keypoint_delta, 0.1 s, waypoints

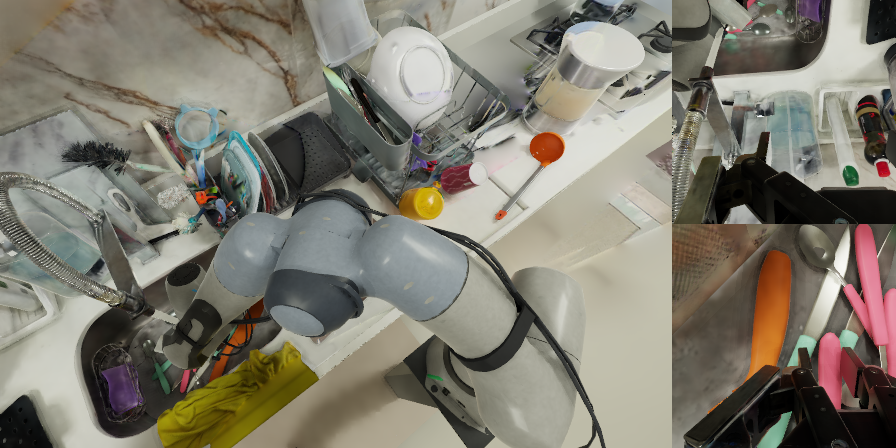R -366 978 86, -12 93 -36, -98 -6 18, 30. L -450 420 -57, -29 88 38, -83 -3 -56, 88. Camera 1014, 0 90 44, 100 0 0

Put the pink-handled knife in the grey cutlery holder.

R497505501493503506502502505 L500500500496500497504500503
